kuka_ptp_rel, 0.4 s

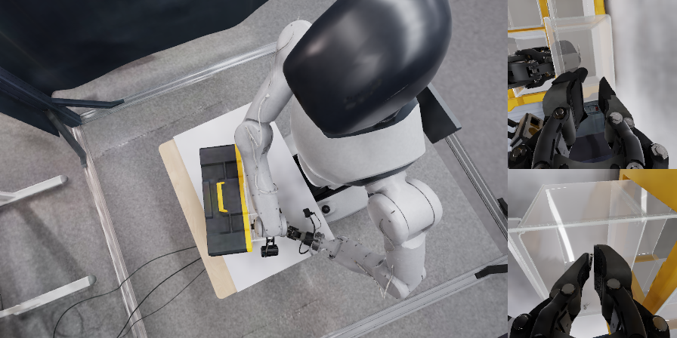R joints -29 -109 -16 -48 -32 11 69, 309 139 76, 13 -4 -99, 94 -32 14, 4. L joints 82 -45 -14 -66 152 56 -10, 234 189 67, 70 -69 -21, -15 15 -98, 10. Camera 323 128 1244, -8 -19 -98, -90 43 -1

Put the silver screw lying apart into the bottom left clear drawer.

R: PTP_REL {A1 -0.23, A2 -0.08, A3 -0.27, A4 0.43, A5 -0.06, A6 -0.72, A7 -0.16}
R: GRIP(19.0)
L: GRIP(10.0)
